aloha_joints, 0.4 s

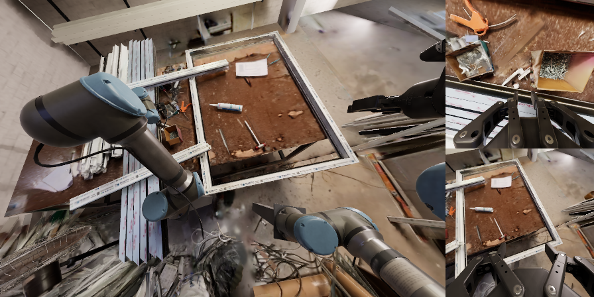R joints -72 -55 -110 -78 82 14, 379 -368 568, 48 0 -87, 2 -100 1, 87. L joints -52 -119 -112 -33 99 96, 518 596 131, 0 17 -99, -84 -53 -9, 34. Camera 84 -5 904, 35 12 -93, 14 -99 -8
[-0.907, -2.073, -1.949, -0.568, 1.729, 1.676, 0.38, -1.265, -0.960, -1.923, -1.368, 1.440, 0.245, 1.00]

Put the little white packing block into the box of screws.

[-0.882, -2.272, -1.895, -0.374, 1.757, 1.809, 0.38, -1.265, -0.960, -1.923, -1.368, 1.440, 0.245, 1.00]
